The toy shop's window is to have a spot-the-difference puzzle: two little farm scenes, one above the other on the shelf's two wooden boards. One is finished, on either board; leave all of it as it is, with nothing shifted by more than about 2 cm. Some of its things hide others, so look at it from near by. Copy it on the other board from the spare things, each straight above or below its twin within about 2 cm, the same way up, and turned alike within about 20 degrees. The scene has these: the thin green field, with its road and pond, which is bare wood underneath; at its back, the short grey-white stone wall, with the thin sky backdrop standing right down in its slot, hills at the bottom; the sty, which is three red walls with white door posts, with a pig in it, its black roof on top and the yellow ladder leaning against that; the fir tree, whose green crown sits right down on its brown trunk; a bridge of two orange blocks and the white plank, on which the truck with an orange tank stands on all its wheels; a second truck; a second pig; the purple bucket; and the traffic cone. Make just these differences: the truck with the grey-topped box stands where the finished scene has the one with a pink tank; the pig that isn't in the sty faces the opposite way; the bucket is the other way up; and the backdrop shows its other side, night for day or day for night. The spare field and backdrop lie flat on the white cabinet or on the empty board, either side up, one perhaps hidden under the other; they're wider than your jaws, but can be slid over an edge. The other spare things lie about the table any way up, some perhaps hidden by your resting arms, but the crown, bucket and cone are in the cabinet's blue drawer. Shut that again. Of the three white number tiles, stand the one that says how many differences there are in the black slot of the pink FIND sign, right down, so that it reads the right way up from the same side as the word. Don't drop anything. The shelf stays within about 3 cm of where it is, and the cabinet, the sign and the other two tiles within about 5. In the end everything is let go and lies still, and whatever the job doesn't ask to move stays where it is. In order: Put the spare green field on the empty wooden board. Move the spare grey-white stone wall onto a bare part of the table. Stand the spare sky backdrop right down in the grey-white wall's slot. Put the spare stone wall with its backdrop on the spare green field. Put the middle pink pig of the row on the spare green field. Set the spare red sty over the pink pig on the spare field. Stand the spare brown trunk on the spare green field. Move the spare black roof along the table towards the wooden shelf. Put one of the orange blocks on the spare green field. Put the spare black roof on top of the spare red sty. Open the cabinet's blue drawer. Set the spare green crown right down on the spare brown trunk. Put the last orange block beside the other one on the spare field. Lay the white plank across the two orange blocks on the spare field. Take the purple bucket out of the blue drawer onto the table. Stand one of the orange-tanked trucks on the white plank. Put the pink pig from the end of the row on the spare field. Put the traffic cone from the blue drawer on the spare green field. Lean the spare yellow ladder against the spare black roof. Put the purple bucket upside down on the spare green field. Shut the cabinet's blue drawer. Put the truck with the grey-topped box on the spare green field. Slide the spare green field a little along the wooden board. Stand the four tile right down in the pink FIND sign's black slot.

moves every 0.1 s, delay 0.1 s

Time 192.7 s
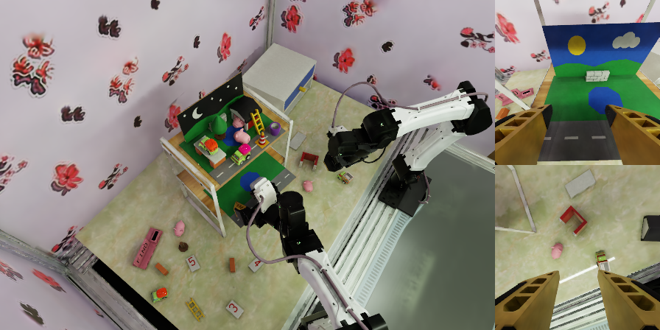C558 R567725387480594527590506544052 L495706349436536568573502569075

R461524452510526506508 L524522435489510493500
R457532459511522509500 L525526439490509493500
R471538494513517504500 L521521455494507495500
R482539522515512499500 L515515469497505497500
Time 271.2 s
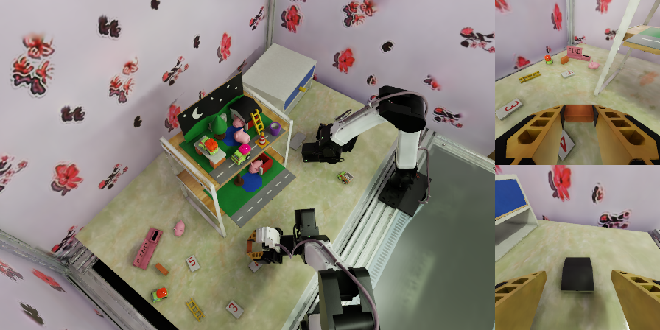C558 R583743440533538587594500465085 L498734324407535509507493600038

L539452501497525496490
L534460501496529495490
L524463505494532497490
L518464511493535500504
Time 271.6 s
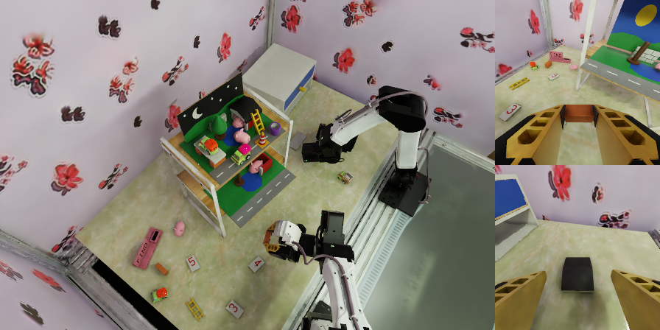C558 R583743440533538587594500465085 L510718326414538533531487594038

L511464523494537505500
L506458537499537509490
L492455551502531511490
L483451561506526512490
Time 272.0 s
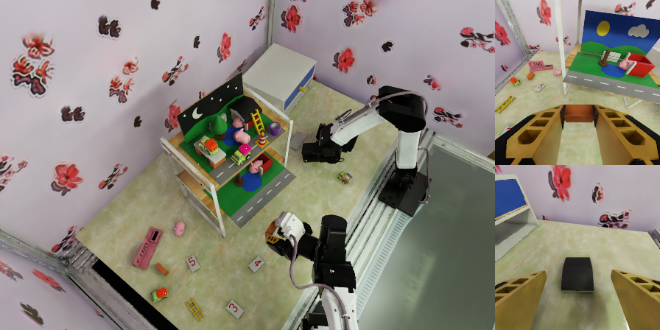C558 R583743440533538587594500465085 L511708329426539555557493582038

L473457561507520510504
L469461560509516509500
L469467550511513507490
L470468543512511507490
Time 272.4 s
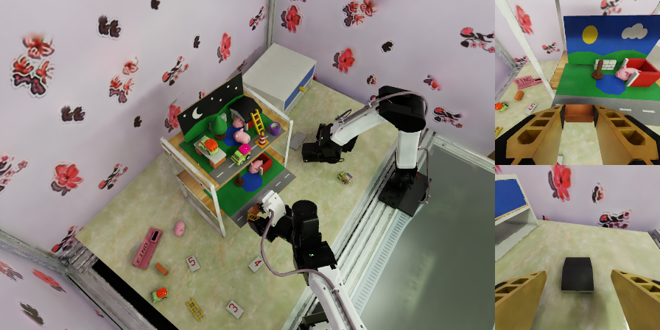C558 R583743440533538587594500465085 L499708343431540561566502575038

L473474535511509505490
L475481530509507504504
L482481522509505504500
L488479517509504504490
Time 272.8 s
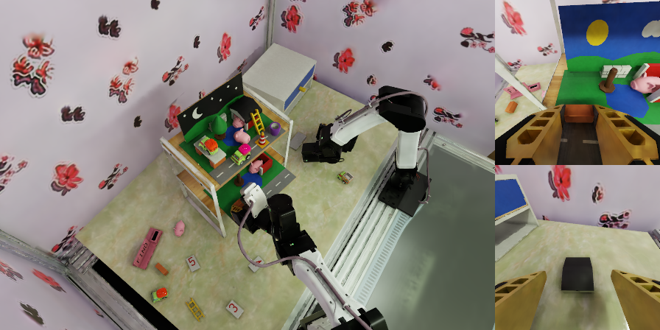C558 R583743440533538587594500465085 L488711349432540562568503573038

L494483513507504503490
L497487511506504503490
L499487510506504502504
L500486509506503502500
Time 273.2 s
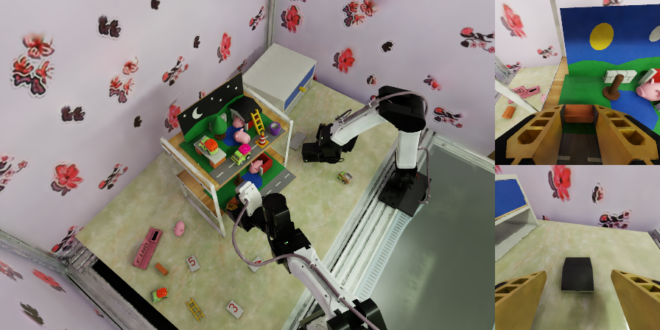C558 R583743440533538587594500465085 L486711350432538563569503573038

L501486509505503502490
L501486508505503502490
L501486508505503502490
L501486508505503502504
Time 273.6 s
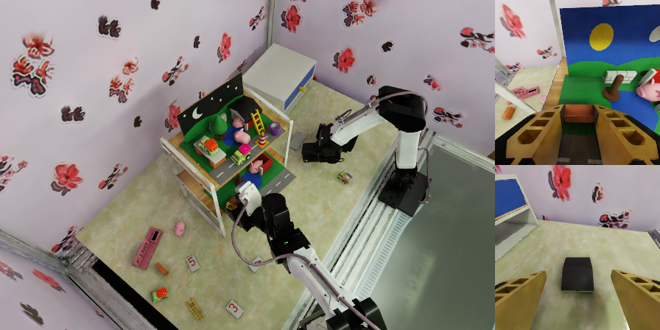C558 R583743440533538587594500465085 L486711350432538563569503572038

L500487508505503502500
L500487507505502502490
L499488505505501501490
L499489503504500501490
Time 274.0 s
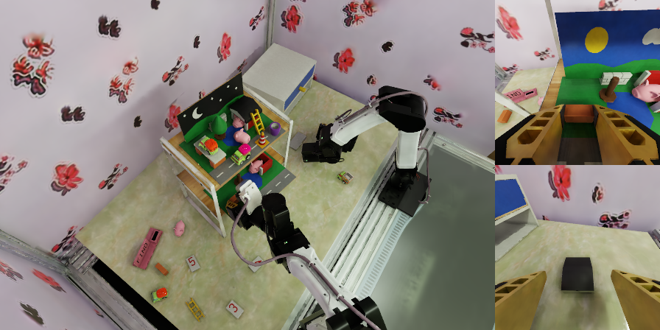C558 R583743440533538587594500465085 L486710352434536566571502570038

L499491502503500501504
L499494501
L499496500501499500490
L499498499
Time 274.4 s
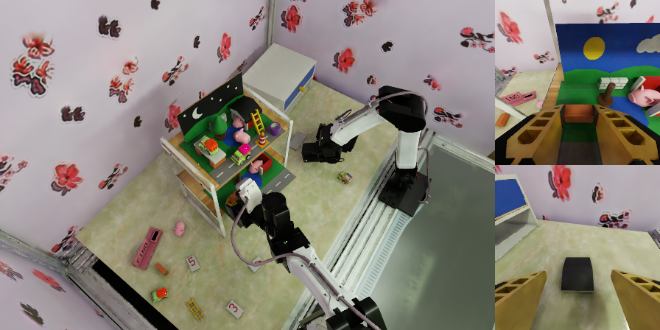C558 R583743440533538587594500465085 L486708353434534567571501570038

hold
L500501499500499499504
L500502499
L500502499499500499490
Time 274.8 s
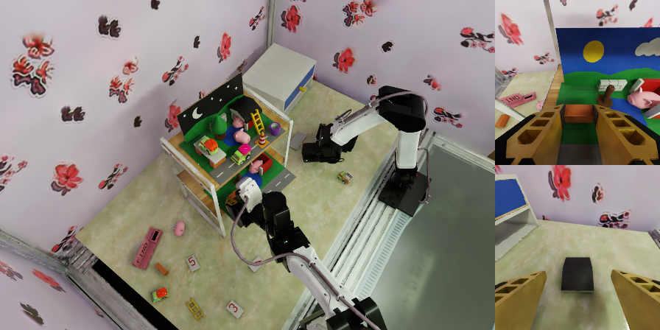C558 R583743440533538587594500465085 L486707353434533567571500570038

L501502499
L501502499499500499504
L501502499
L501502499499500499490
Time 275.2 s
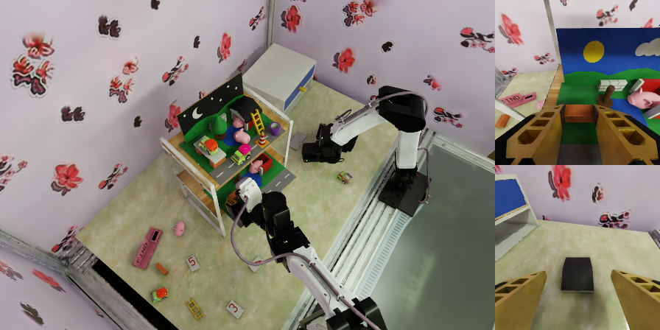C558 R583743440533538587594500465085 L486707353434533567571500570038

L501502499
L501502499500500500504
hold
L501501499500500500490
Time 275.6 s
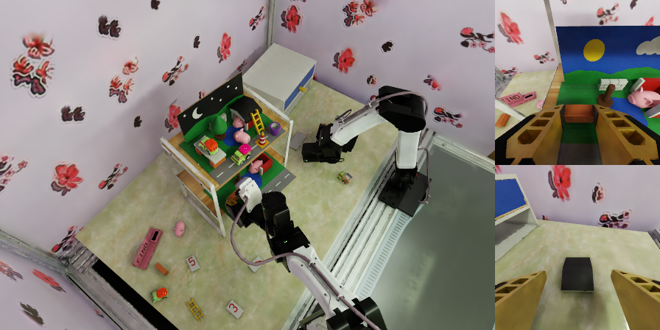C558 R583743440533538587594500465085 L486707353434534567571500570038

L501501499
R498505500500501502500 L498500503501500500504
R496510501501501504500 L495499506
R495520501501501504500 L491501511501501501490
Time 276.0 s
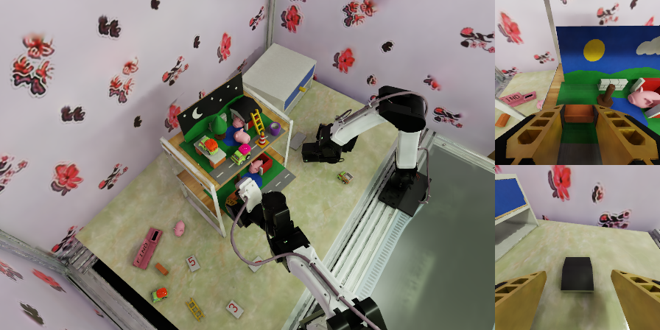C558 R583743440533538587594500465085 L486707353434534567571500570038

R493529501501501504500 L486503516
R495532501501501504500 L485505517502501501504
R496530501501501504500 L486504516
R497522501501501504500 L490500513502501502490
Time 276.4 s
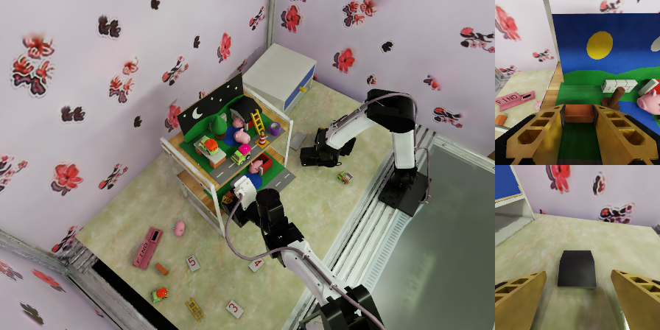C558 R583750440534538586593498464085 L482710355434536566571500571038

R497516501501501503500 L493499510502501502490
R497511501501501503500 L496499508501501502504
R497508501501500503500 L497499506
R496506501501500504500 L497499505501501502490
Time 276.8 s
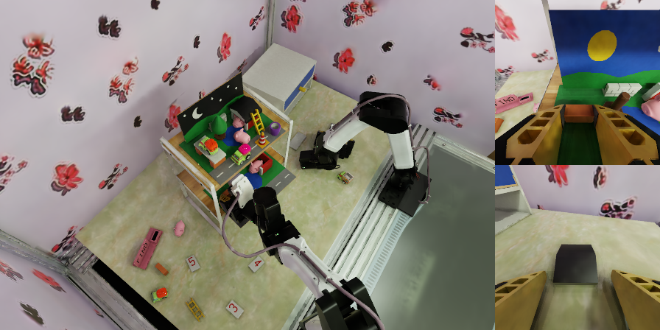C558 R583754439534538586593497464085 L481711357434536566570500571038

R496505501501500504500 L497499505
R497504501501500503500 L497499505501501502504
R497504501 L497499504
R498503500 L498499503500501501490
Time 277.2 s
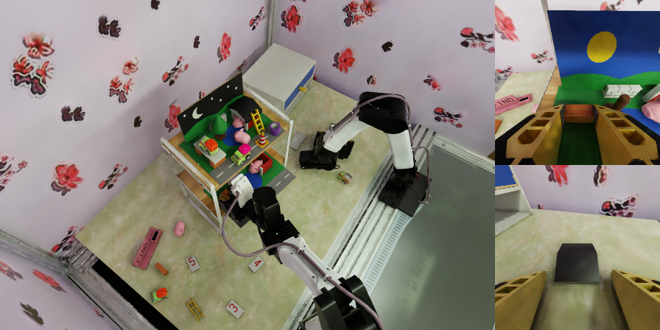C558 R582755440534538586593499464085 L480711358434535566571499571038

R499502500
L500499501500500501504
hold
L500499500500500501490
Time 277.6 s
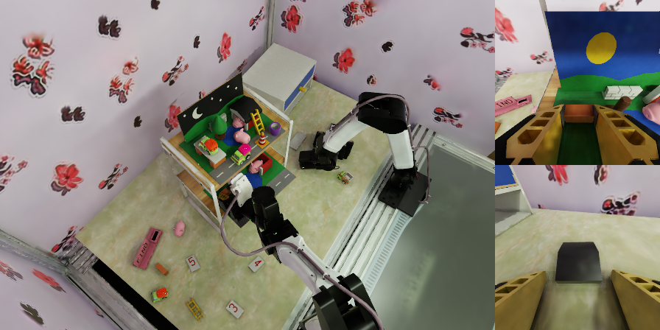C558 R582755440533538586593500464085 L480711358434534567571500570038

hold
hold
L500501499500500500504
R500500500500500500463 L500501499500500500514
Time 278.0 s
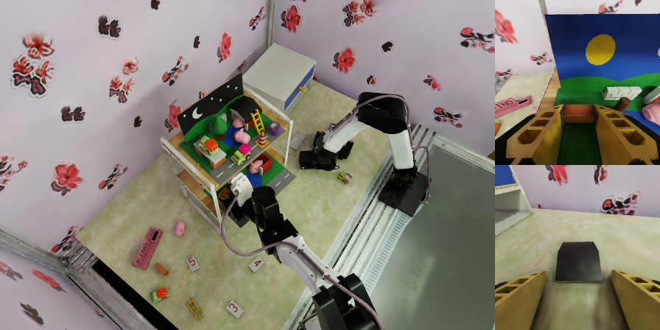C558 R582755440533538586593500464085 L480710358434534567571500570038

R500500500500500500463 L500501499500500500513
R500500500500500500479 L500501499500500500509
R500500500500500500491 L500502499
R500500500500500500491 L501502499
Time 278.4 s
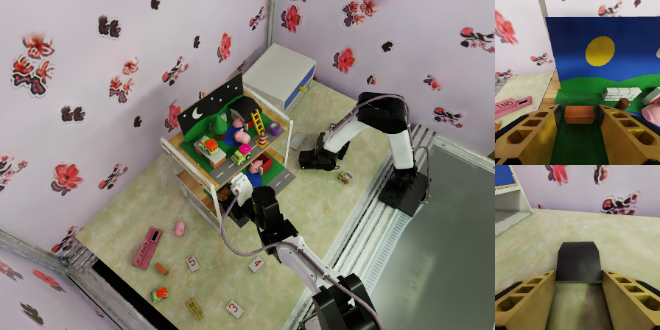C558 R582755440533538586593501464058 L480710358434533567571500570050

R500500500500500500491 L501503499
R498489500499500498490 L501503499
R496477500497500497490 L501503499
R491463495497496496490 L508513490496499497500
R485451491497492496490 L516522481492498494500
R476438481497486497490 L522519476492498494500
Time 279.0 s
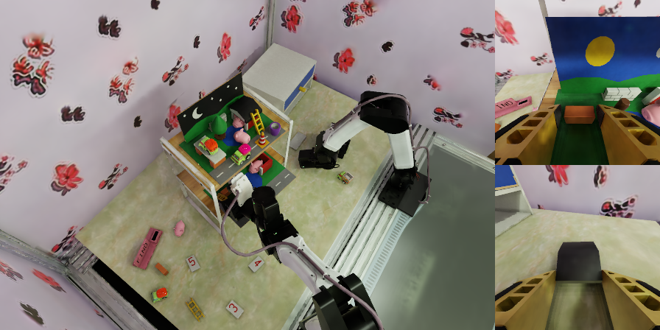C558 R581752439533539586593498464058 L480711358434534567571500570050

R469433472496480496490 L524509473494497495500
R469429464496476496490 L525501472495498495500
R474427460497475495490 L524502470495498494500
R482426458498474494490 L518501466494497491500
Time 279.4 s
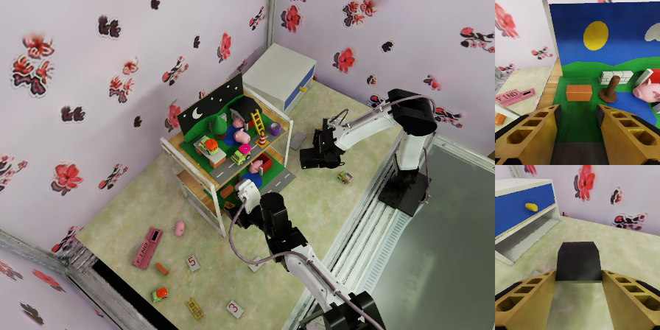C558 R571734430514542590599500484058 L486711352435537566572501570050

R486425456498473494490 L514499465493496487500
R489427455499472495490 L503505457491492483500
R489428454499471496490 L495508452490489479500
R486433451500471496490 L481514447490483477500
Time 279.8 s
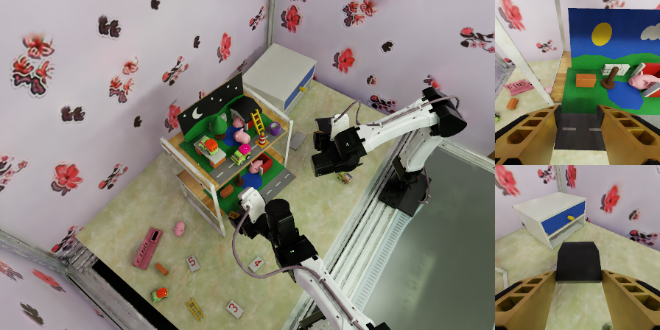C558 R563714414487543589599501514057 L489709342436545562569498573050

R483436449501471497490 L477520446489479475500
R480443446502471496490 L472517444492473477506
R480448445503472495490 L468511443495467479506
R476451441501474501490 L462504447499460483508
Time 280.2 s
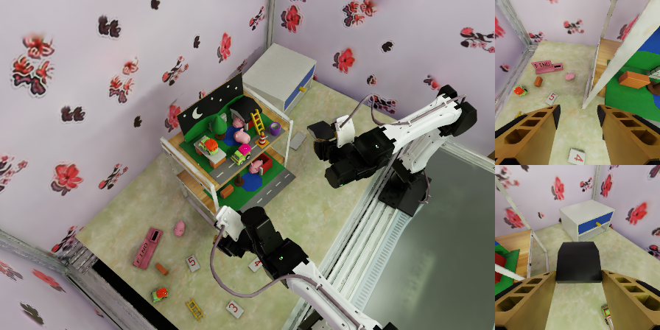C558 R555697396460544580590500544057 L477711326433561542548493587054

R470454437499475506490 L456498451502455486505
R461467436497478508490 L450504459501452488507
R453475436496481511490 L447511463499451489500
R443486448496486511490 L449525469496453489506
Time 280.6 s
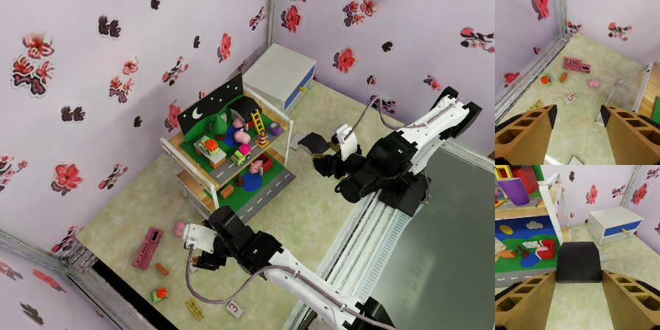C558 R546687376440543567575503566057 L460711316429569516508486599063

R437494459496489511490 L453532471493454490500
R435501480498494509490 L460537473492455492506
R435504495499497507490 L466537473491455494505
R441501513500501507490 L477537473489456496500
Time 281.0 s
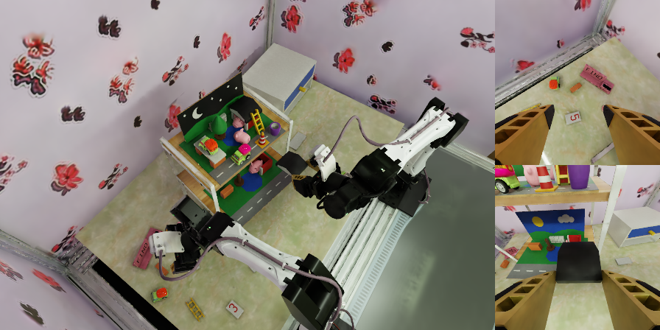C558 R530693365433542561568503573057 L441722313436576486467490594070

R447498520501502507490 L484536472487456497500
R462490516500502507490 L494536473485459498500
R474486511499501507490 L500536472483461499500
R485494504499500505490 L501519478486471500500
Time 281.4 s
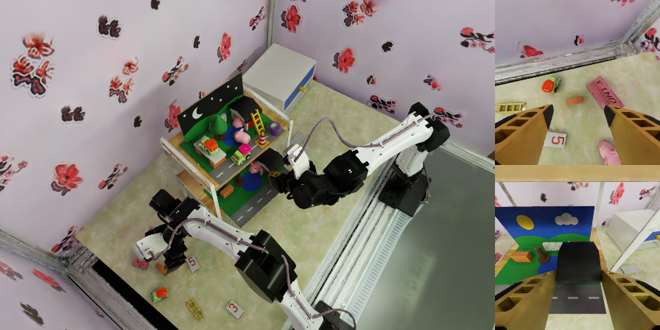C558 R518699372437540566571498570057 L430735313448576460434494575071

R490502501499500504490 L499502485489480501500
R492502500499500504490 L504500488491489501500
R493501500499500503490 L508508488491494499500
R492495500498500504490 L514515485490496496500
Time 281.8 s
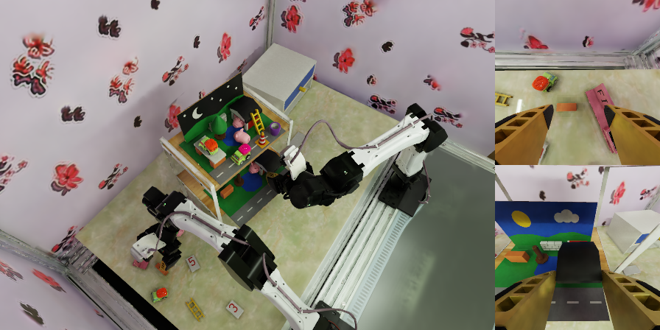C558 R517702373437540566571496570058 L425739313453573451422491562071

R492491500498500506490 L514515485490497495500
R493490500498500506490 L512512487490497495500
R493490501498500506490 L511508488490498496500
R494491501498500505490 L511507488490498496500
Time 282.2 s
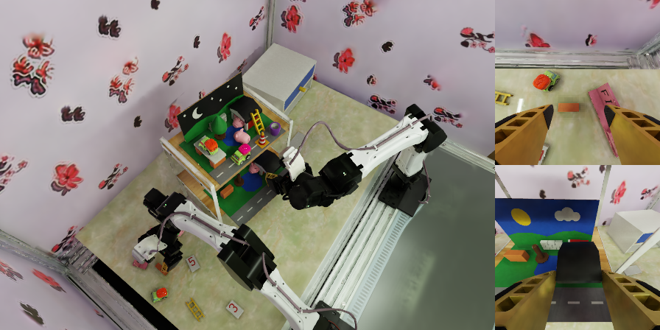C558 R516702372437540566571497570058 L426742313454574450421492561071

R496493501499500503490 L511504488491498496500
R498494500 L510503488491498496500
R500495500 L510502489493499496500
R500496500 L509501492494500496500
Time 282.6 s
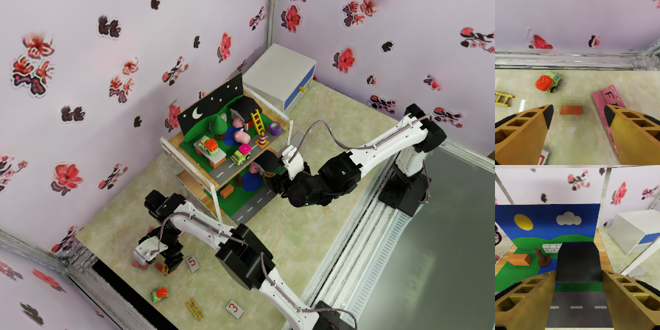C558 R515701373436539566571499570058 L427743311456572446420495560071

R500496500 L506499494496500497500
R500496500 L505500496498500497500
R501496500 L503500498
R501497500
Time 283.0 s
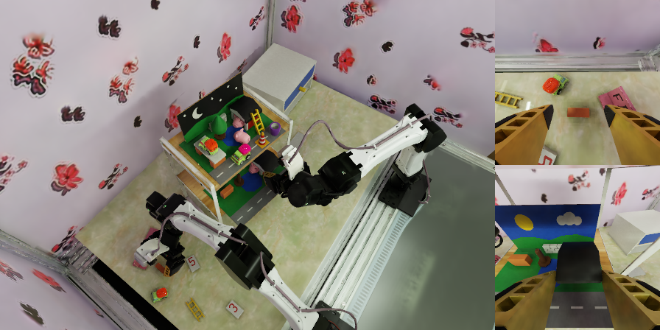C558 R515701373436539566571499570058 L428743309458570443420500560071

R500497500
R500497500
R500497500
R500497500
R500497500
R501497500
R500497500 L500500502
R500497500
R501497500
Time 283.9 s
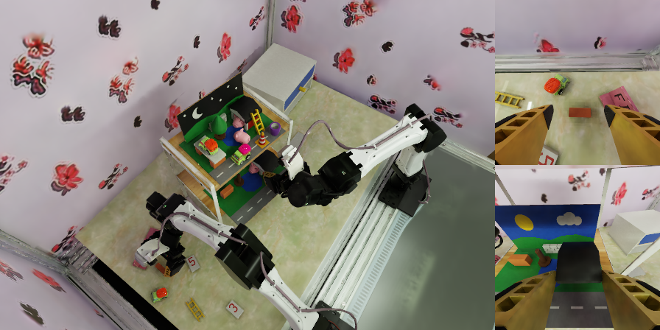C558 R515701373435539566571499570058 L429743309458570443420501559071

hold
hold
hold
R498500501
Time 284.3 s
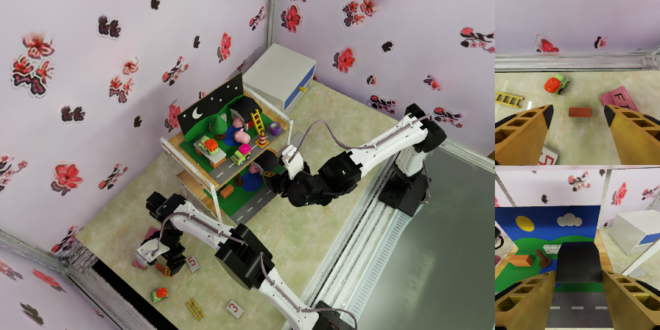C558 R514700373435539566571499570058 L429743309458571443420501559071

R496502502
R493504505499500500490
R490506507
R489508508
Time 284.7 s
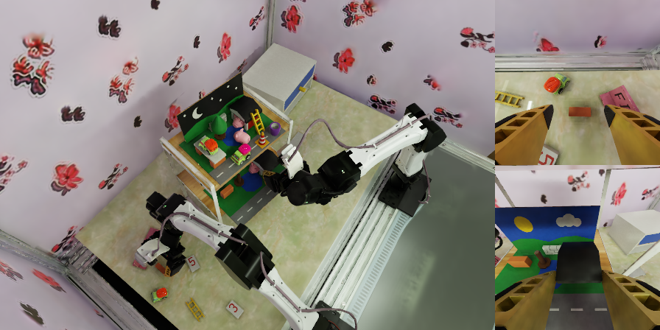C558 R514700374436539566572499570058 L429743309458571443420501559071

R488510507498499501490
R490513505
R492516504
R495517502500499498490
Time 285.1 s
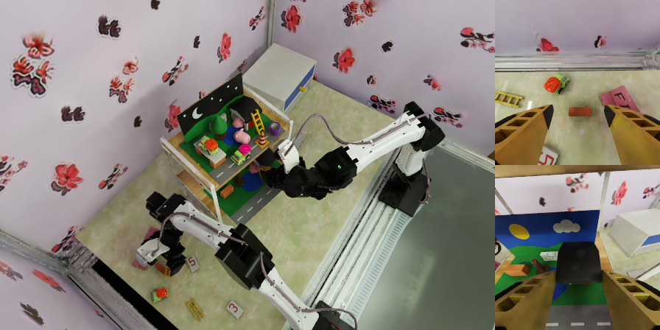C558 R511700377435539566572502569058 L429743309458571443420501560071

R497516501
R497515500
R498515500
R498515500
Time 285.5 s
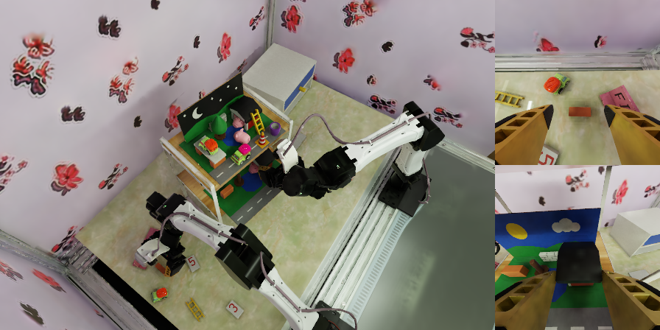C558 R511701377435539566572503569058 L429743309458571443420501559071

R498515500501499497490
R498514500501499497490
R498515500501499497490
R498513499
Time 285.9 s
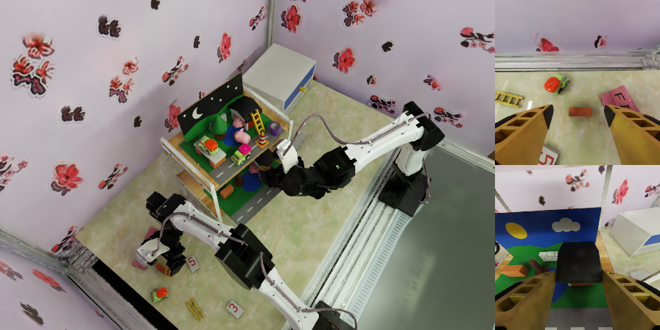C558 R511701377435539565572502570058 L429743309458571443420501559071

R498511499
R498507499
R499507499
R499507500
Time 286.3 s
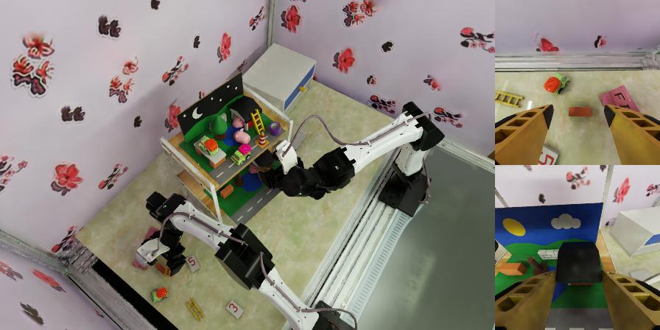C558 R511703377435539565571502570058 L429743309458571443420501559071

R499506500
R500504500
R500502500
hold
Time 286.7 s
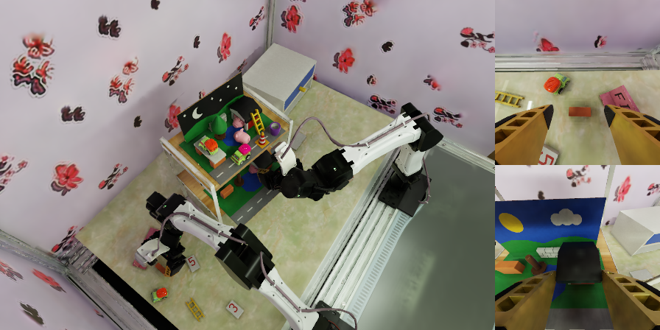C558 R510704377436540565571500570058 L429743309458571443420501560071

hold
R500500500500501500514
R500500500500500500512
R500500500500500500509
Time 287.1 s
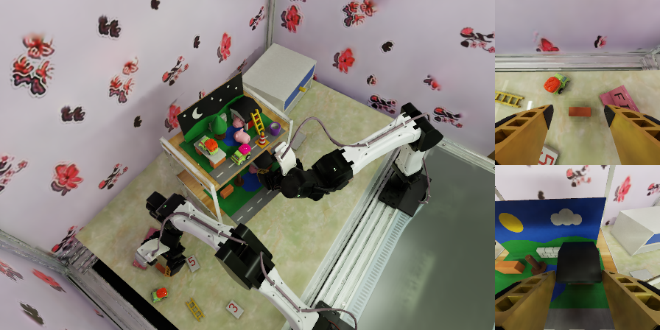C558 R510704377436540565571500570065 L429743309458571443420501560071

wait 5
R507488496500501502500
R513476492499502504500
R521475486499502503500
R527472482500503504500
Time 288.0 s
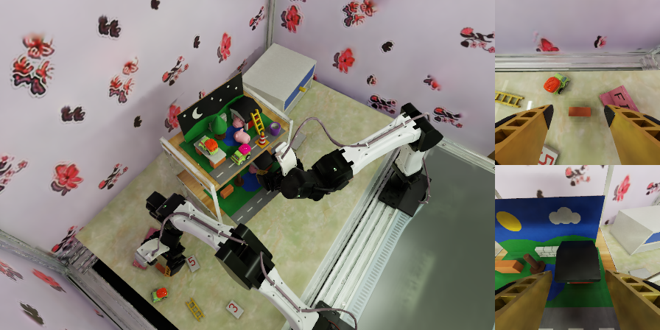C558 R511704377436540566572500570069 L429743309458571443420500560071

R531467475499503509500
R534461474497503514500
R533451479494502519500
R533442486491501522500
